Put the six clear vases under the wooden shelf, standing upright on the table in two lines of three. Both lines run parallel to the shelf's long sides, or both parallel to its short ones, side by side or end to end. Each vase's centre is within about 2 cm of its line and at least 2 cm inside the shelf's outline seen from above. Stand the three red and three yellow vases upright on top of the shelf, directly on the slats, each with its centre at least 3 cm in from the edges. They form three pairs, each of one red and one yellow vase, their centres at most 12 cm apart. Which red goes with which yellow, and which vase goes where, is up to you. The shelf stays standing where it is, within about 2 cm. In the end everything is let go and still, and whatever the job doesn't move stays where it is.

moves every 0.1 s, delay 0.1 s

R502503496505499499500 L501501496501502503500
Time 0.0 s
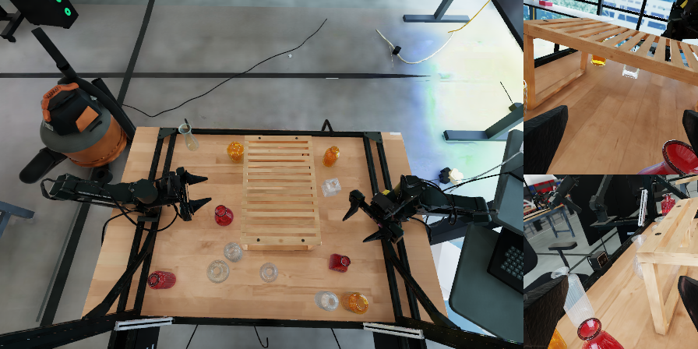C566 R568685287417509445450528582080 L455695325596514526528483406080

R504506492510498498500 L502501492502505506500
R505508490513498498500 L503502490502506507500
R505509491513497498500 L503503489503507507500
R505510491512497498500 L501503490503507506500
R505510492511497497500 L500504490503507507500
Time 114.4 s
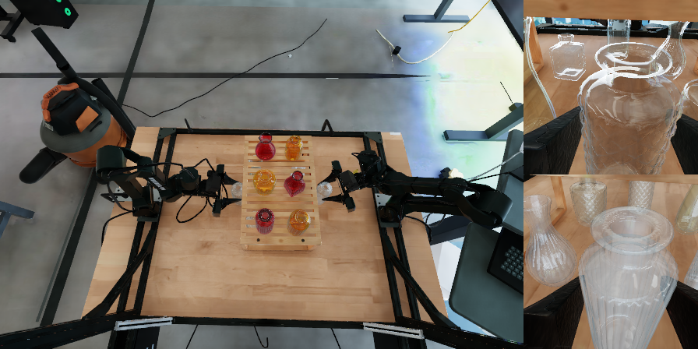C566 R553712328408535484483501599054 L482711327597522500500500400056

R486501501499506500490 L511500500
R486501499 L511500500
R486500499 L511499500
R487500499 L510499500
R492500500 L506500500
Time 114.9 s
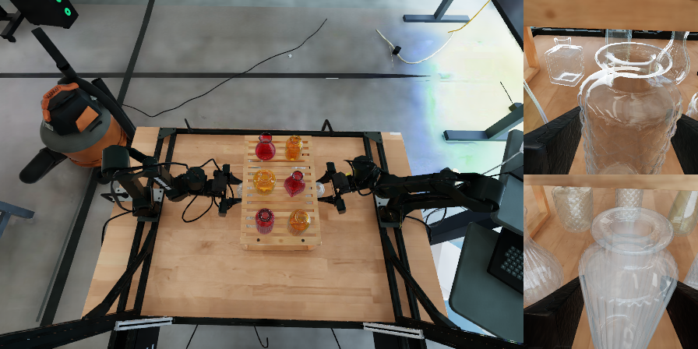C566 R546713328407535490490501599054 L487711327597523500500500400056

R492500499 L506500499
R491500499 L507500499
R491499499 L507499500
R492501499 L507499501
R492501500 L506500500
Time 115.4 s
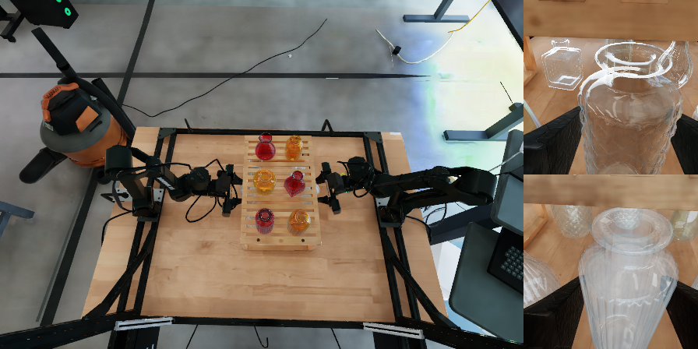C566 R542713328407535490490501599054 L490711327597523500500500400056

R492500499 L506500500
R494499499 L505500499
R497500500 L503500500
R496500500 L503500500
R496501500 L504499500
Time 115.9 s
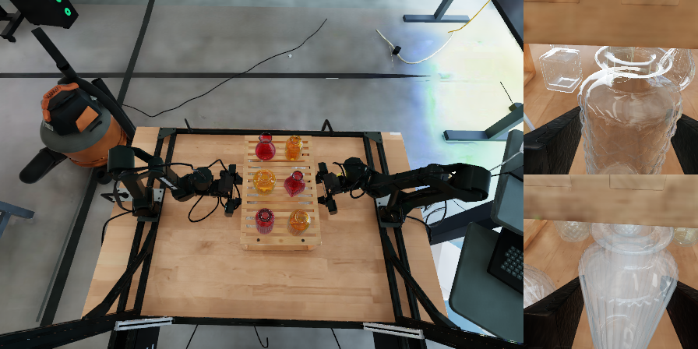C566 R539713327407536490490501599054 L492711327597523500500500400056

R495500500 L504500500
R496500500 L503500500
R496500499 L503500500
R496501500 L503500500
R497501500 L503500500
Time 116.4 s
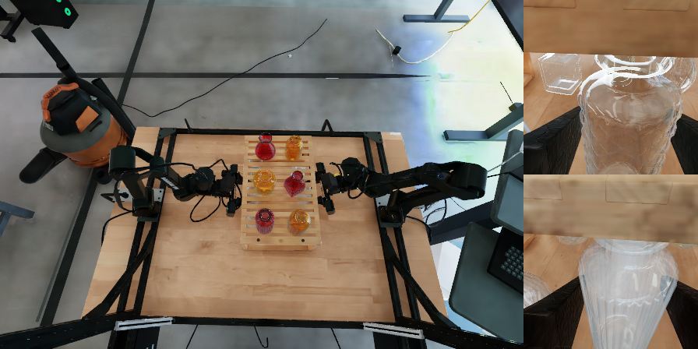C566 R537713327407536490490501599054 L494711327597523500500500400056

R497501500 L502501500
R498503500 L502502499
R497503500 L502503500
R497503499 L502502500
R498503499 L502502500
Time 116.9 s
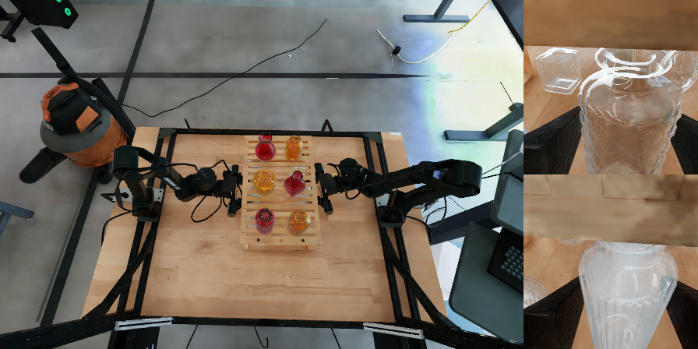C566 R535714327407536490490501599054 L495712327597523500500500400056

R498503500 L502502500
R498503500 L502502500
R499502500
hold
hold
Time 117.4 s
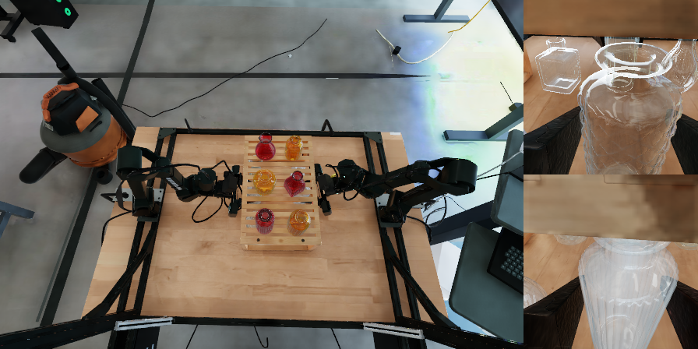C566 R534714327407536490490501599054 L495713327597523500500500400056

hold
R500501500500501500527 L500501500500500499524
R500500500500501500527 L500501500500500499524
R500500500500500500520 L499500500500500500519
hold
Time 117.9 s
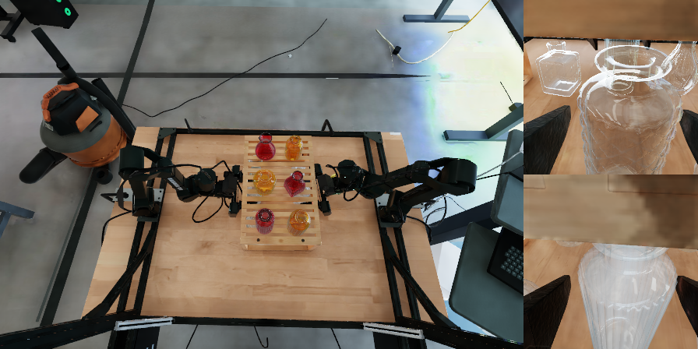C566 R534714327407535491491500600078 L495712327598521500500500400077

hold
hold
hold
R506496501 L494497500
R512492501 L488493500
R521488501 L479488500
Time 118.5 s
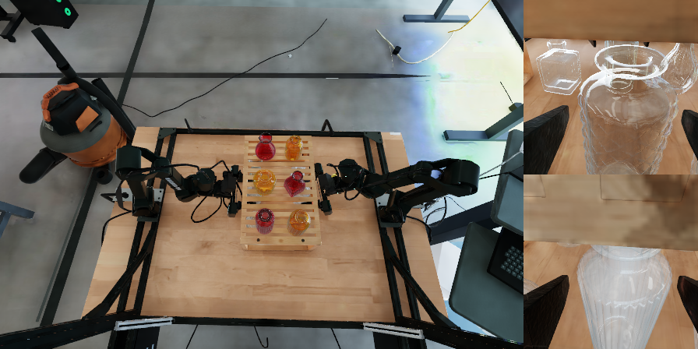C566 R535713327407535491491501600079 L494712327598522500500500400079

R526484502 L474484500
R529483502 L472482500
R529482501 L472482500
R527483502 L473484500
R525483502 L475484500
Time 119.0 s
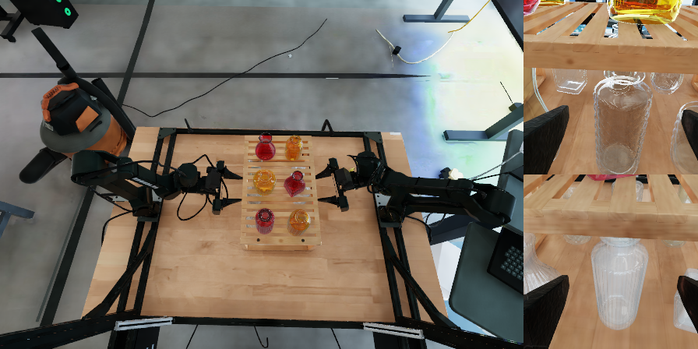C566 R547706328407535491491501600079 L482704327598522500500500400079

R515489501 L486491499
R505496500 L495497500
L500499500
hold
hold
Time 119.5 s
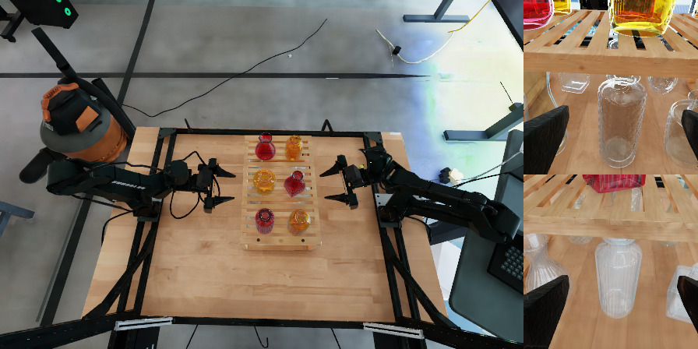C566 R553701329407535491490501600079 L476700327598522500500499400079

hold
hold
hold
hold
hold
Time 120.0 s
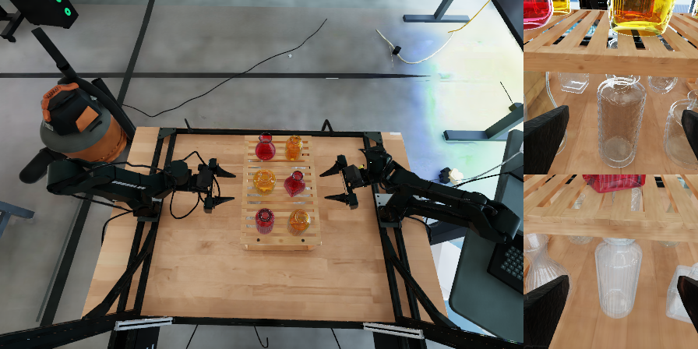C566 R553701329407535491490501600079 L476700327598522500500499400079

hold
hold
hold
hold
hold
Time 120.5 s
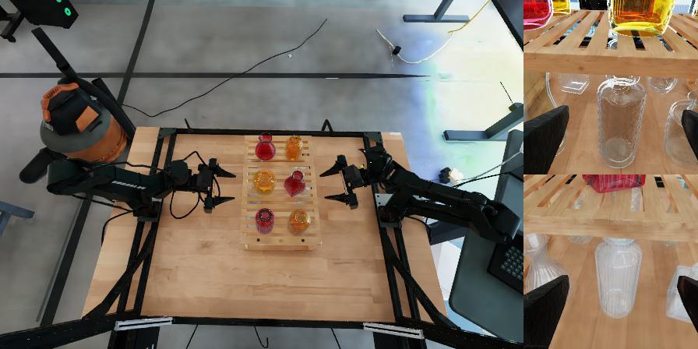C566 R553701329407535491490501600079 L476700327598522500500499400079

hold
hold
hold
hold
hold
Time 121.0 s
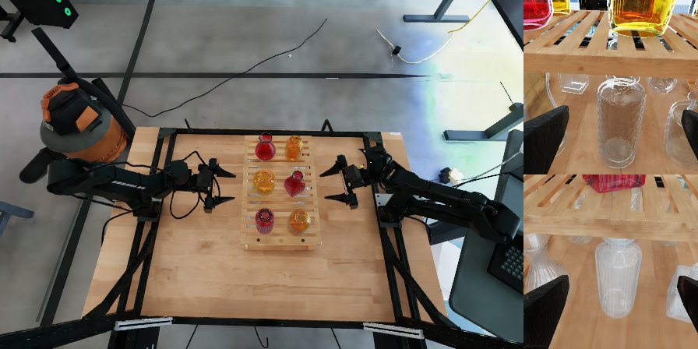C566 R553701329407535491490501600079 L476700327598522500500499400079

done
